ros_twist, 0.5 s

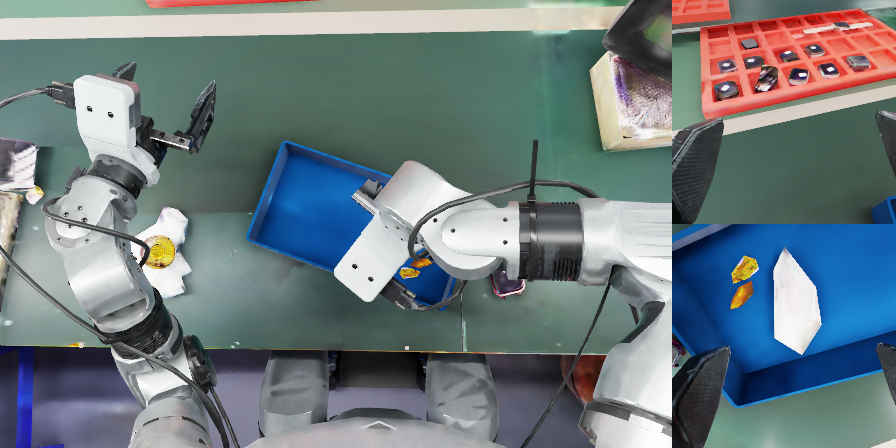R 238 -32 74, 3 1 -100, 63 78 3, 81. L 372 209 169, 92 -27 -30, -28 -96 2, 82. Camera 148 7 700, 14 6 -99, 1 -100 -6

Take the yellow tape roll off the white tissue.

right_twist: {linear: {x: 0.026, y: -0.163, z: 0.017}, angular: {x: 0.04, y: 0.13, z: -0.86}}
right_gripper: {position: 0.082}
left_twist: {linear: {x: 0.000, y: 0.000, z: 0.000}, angular: {x: 0.00, y: 0.00, z: 0.00}}
left_gripper: {position: 0.082}
